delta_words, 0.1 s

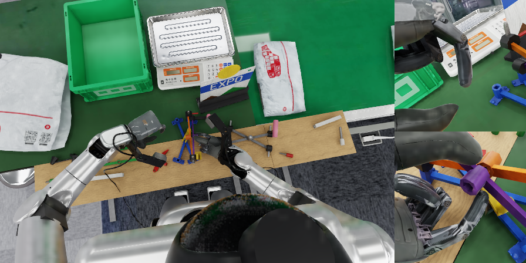R -6 933 191, -100 -1 -1, -1 92 39, 32, tips 68 135 109, 68 147 132, 26 100 80, 23 99 84, 8 124 87. L -144 881 186, 23 96 13, -73 26 -63, 18, tips 38 -135 107, 22 -134 144, -11 -109 87, -17 -111 85, -26 -133 88. Camera 1008, 0 98 22, 100 0 0

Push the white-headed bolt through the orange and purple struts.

R right 16 up 3 near 3 tipaway 1 ccw 1 tipright 1 open 5t500500500i500499500 L right 0 tipaway 0 open 3t500500500i500501500
